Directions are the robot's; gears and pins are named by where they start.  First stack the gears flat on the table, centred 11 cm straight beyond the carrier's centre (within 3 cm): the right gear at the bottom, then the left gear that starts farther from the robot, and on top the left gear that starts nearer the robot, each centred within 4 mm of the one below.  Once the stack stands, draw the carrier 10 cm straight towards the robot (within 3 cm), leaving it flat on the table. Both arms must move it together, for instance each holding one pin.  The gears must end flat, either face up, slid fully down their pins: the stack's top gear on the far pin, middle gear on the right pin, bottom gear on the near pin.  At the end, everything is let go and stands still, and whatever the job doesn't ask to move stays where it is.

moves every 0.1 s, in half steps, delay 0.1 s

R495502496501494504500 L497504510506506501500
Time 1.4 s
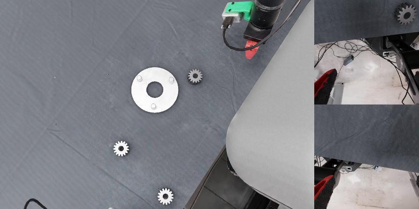C579 R562660322514598486543507590091 L494657206527595487566492575091

R490506493499490508500 L491508519510512503500
R475512486498478518495 L482514537520522508500
R465516481497468527495 L476520553531532510500
R449522473497456537491 L466526573542544514491
R439528469495448545494 L458532583549552517491
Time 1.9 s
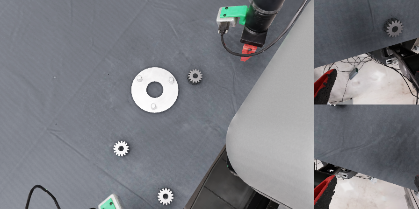C579 R554663320497599488521513597085 L490661216519598503582482554088

R434536466494440551491 L456536590552554517489
R434540466495440552493 L456538590552554517493
R444546469495444548491 L457544584552552517491
R450550474497448544494 L457548582552552517494
R463550479497458537493 L464552567545546515493
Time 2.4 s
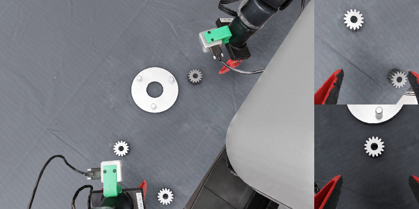C579 R535671313461588473460510591072 L480669240516589542599484496072

R472548481495464531495 L468552559538540512500
R482542485496470525495 L478546545529530509495
R485538489497476520500 L484540536525524507500
R494526492498484511500 L493528525516518506500
R495518493499492506500 L495520513510510503500
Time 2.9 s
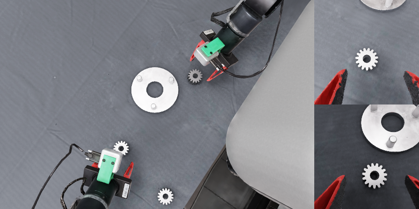C579 R529679310451578460438500578065 L473679251521577560595499468065

R498508494 L501508509506506501500
R499506496 L501504504
R501502494
R499502496
R499502496
R501502494
hold
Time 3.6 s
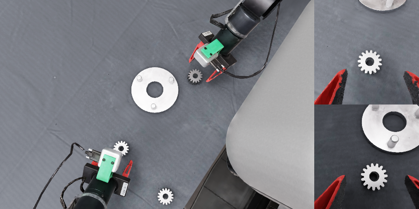C579 R529680309451577459437500577065 L473680252522576561594500466065

hold
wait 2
R497516500 L499510506
R494532499 L499520513
R490550493 L502540528
R486560488 L507556537
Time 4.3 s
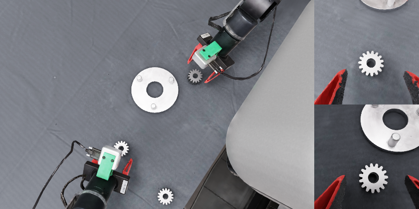C579 R527685310450577460437499577065 L473684254522576561594499466065

R488546484 L510556535
R494530485 L511546526
R499512491497500500486 L509530516
R499506498500500500486 L506520508
R500502500500500500473 L503508505500500500487
